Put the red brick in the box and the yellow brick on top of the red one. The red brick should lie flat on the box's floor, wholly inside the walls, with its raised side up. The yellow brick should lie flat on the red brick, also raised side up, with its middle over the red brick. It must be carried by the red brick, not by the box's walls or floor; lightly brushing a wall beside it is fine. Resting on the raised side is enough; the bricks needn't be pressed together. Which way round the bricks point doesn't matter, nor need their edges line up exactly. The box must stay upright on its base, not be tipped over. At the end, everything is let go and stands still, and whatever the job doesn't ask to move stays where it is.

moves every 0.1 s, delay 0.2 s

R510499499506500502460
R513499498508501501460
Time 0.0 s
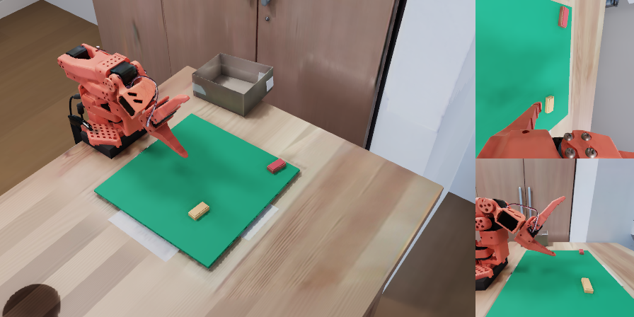C545 R479654405560564452450577539114

R523496496510501501460
R528498498514501505460
R530499499515502507460
R532499501515503508473
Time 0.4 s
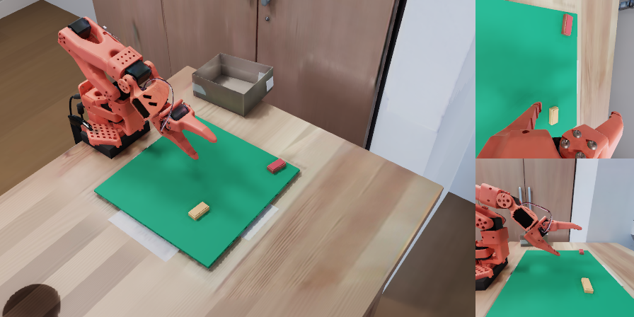C545 R485656405555575463444566550066

R534498502514503508489
R535497504512503509500
R535497506512504510500
R523496503506503505500
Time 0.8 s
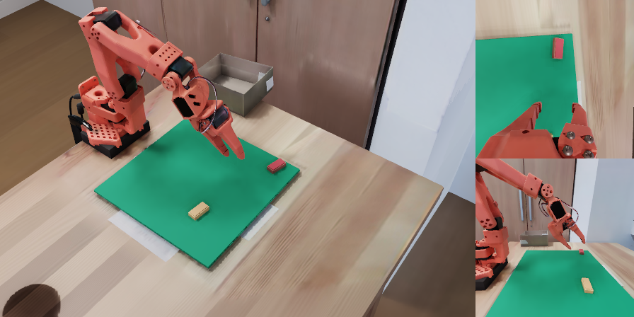C545 R498657406542588479438545564033

R521497505505503504500
R524500508507504509500
R524498507505503507500
R517501503503503504500
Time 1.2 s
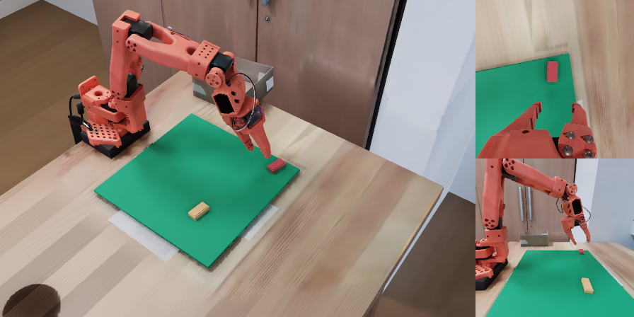C545 R508657409528595489435528571033

R510507502502503504500
R507508502502502503500
R506505502501502502500
R503504500
